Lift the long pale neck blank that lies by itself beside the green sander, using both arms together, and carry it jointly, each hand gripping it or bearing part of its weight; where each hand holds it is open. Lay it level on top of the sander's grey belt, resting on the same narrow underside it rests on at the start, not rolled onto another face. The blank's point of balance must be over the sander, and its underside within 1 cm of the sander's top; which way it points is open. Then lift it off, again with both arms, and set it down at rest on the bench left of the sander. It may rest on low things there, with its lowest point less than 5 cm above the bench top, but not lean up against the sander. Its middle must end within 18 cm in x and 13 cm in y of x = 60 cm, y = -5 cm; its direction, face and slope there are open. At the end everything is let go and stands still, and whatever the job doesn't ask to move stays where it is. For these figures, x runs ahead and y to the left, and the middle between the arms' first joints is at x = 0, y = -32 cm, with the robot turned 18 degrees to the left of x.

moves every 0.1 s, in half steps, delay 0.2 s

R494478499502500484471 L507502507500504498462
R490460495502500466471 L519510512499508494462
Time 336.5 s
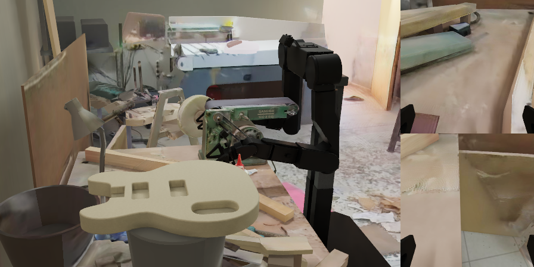C520 R495675758407536494492497600099e613674779 L507673640406534491490499599099e628674642

R475414491503500474484 L523508513499508494477
R473404493503498476500 L529510513497508492500
R479422492503496472500 L531514515499510492500
R479430490505494470500 L528510517499512494500
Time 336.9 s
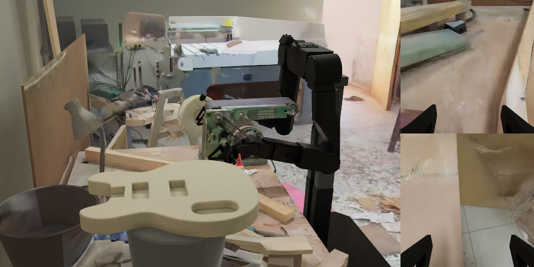C520 R494670758420560496493497600069e602673778 L509674642407536494493499600060e629674642

R475430485505492470500 L529512513497510492500
R475434485505492470500 L529512515497510492500
R475442487507490469500 L528512519499510492500
R487466525533484457500e308176751 L528512517499510492500
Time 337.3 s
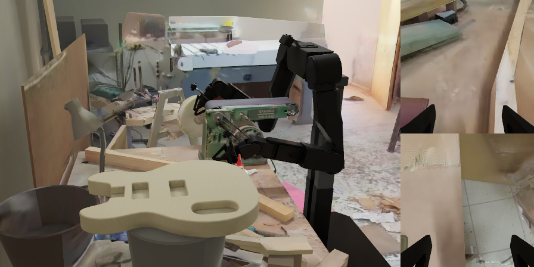C520 R491656754437577492490502599069e579665783 L513675644409541500500499600061e632673639

R489472525532486449500e341196646 L529512515497510492500
R487468525530486449500e378236571 L529512515497510492500
R474462531528484461500e419298527 L529512515499510494500
R461460526522484480500 L529512515499508494500
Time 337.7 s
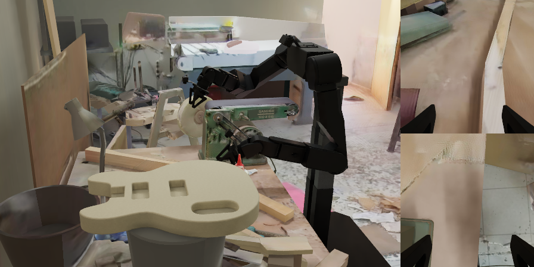C520 R489647748459590488475501597069e551627814 L516676647411545505506500600061e635672638

R484496500510488483500 L523510511499506494500
R487506491507486487500 L521508512498508496500
R490496483505480489500e479454486 L519508510498508496500
R481484486505484494500e479448486 L521512508499506494500
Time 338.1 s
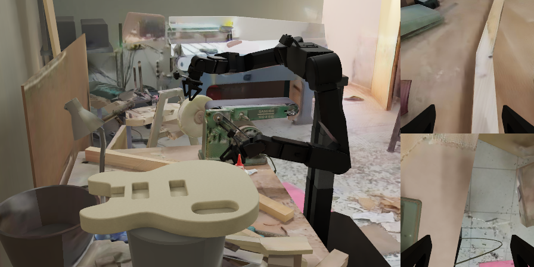C520 R484640752474596495463494593069e541600817 L519677650413548509510500599061e637671636

R485488492507488495500 L519510508499504494500
R489502493505486494500 L519510510498506496500
R490504485502482496500 L519510510498506496500
R490500485502482496500e487458487 L521512508499506494500
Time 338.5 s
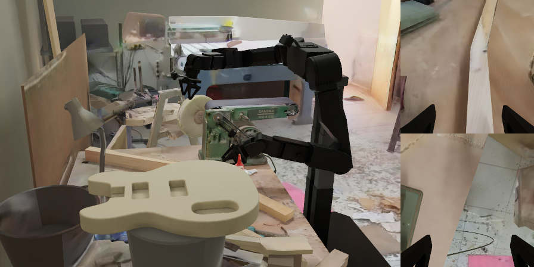C520 R482638750479598496451493587069e538593815 L521678651414550511513500599061e638671635

R488498485502482496500e485448486 L521508510501506494500
R488494499506492501500 L515508508
R494504499 L512506503
R500510496 L510508503
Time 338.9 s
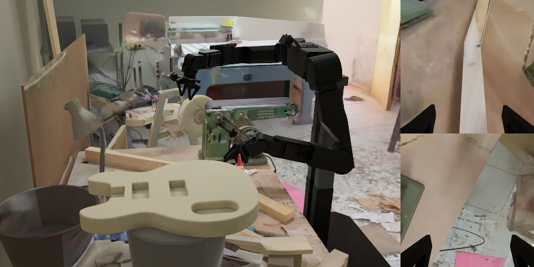C520 R481637748481598494440493580069e537587814 L523678652415552514516499599061e639671634

R501510494 L510508503
R501510494 L510508503
R501506494 L510508503
R500504498 L508506501
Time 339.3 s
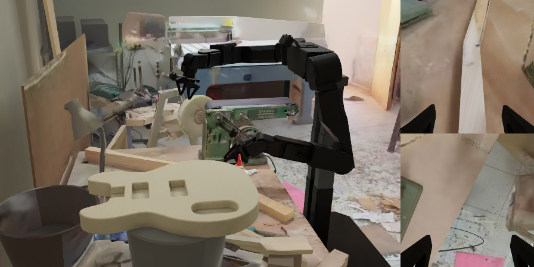C520 R481637748481598495440493580069e536586814 L523678653416552514516499599061e639670634

L506502501
hold
hold
hold
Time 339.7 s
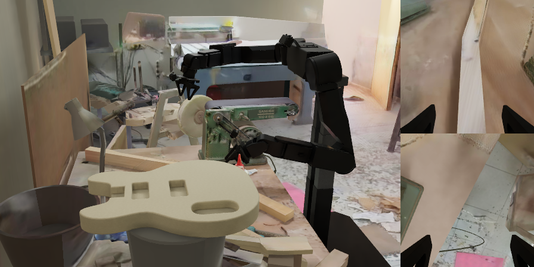C520 R480637747482598495440493580069e536586813 L524679653416553514517499599061e640670634

hold
R495500491500482502500 L496524502
R490500483500466502500 L492548503
R486502484502466504500 L492574503
R483502486501466508500e493466491 L492584501499500494500
R483502488499466512500e497462494 L492568501499500494500
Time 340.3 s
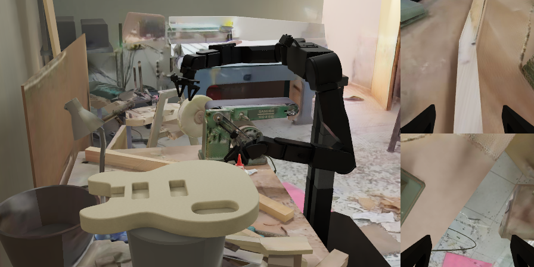C520 R480638745482598492428493569069e536586812 L523682654415550515518500598061e640670634

R483498494501466512500 L494552499499500494500
R485506494499468512500 L492528499
R485510492498468514500 L494518499
R489512491496466514500 L492510499498498498460
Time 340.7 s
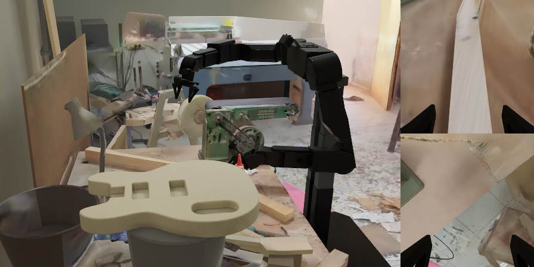C520 R478639741478596484412488546069e535582811 L523692654416552516518500598061e640670634

R491514489496468514500 L494508499498498498460
R489514491496468514500 L492508501500498500460
R491516489496466514500 L492506501500498500470
R491522489497468512500 L494508499500498498470
